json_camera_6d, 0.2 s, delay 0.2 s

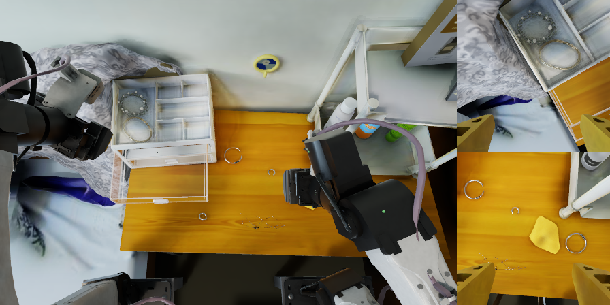R 164 56 599, -1 -8 100, 100 -4 1, 65. L -267 -47 550, 7 -7 100, 89 45 -3, 71. Camera 776, 0 -35 -94
{"right": {"position": [0.164, 0.056, 0.599], "rotation": [-0.041, -0.996, -0.079, 0.999, -0.042, 0.012], "gripper": 0.065}, "left": {"position": [-0.267, -0.047, 0.550], "rotation": [0.449, -0.888, -0.096, 0.891, 0.454, -0.026], "gripper": 0.071}}

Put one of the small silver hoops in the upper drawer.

{"right": {"position": [0.149, 0.053, 0.652], "rotation": [-0.039, -0.999, 0.021, 0.999, -0.039, 0.003], "gripper": 0.055}, "left": {"position": [-0.257, -0.058, 0.567], "rotation": [0.614, -0.781, -0.112, 0.783, 0.621, -0.044], "gripper": 0.063}}
